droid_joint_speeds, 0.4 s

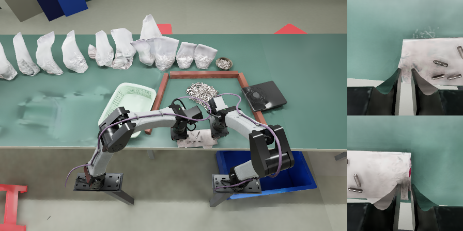R joints 19 82 42 -37 3 13, 220 -234 20, 23 2 -97, 10 -100 0, 15. L joints -61 123 93 -55 -13 -66, 206 -51 20, 24 3 -97, 9 -100 -1, 15. Camera -189 -48 943, 50 2 -87, 2 -100 -2

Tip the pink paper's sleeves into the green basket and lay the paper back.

[0.00, 0.00, 0.00, 0.00, 0.00, 0.00, 0.89, 0.00, 0.01, 0.00, 0.00, 0.00, 0.00, 0.84]
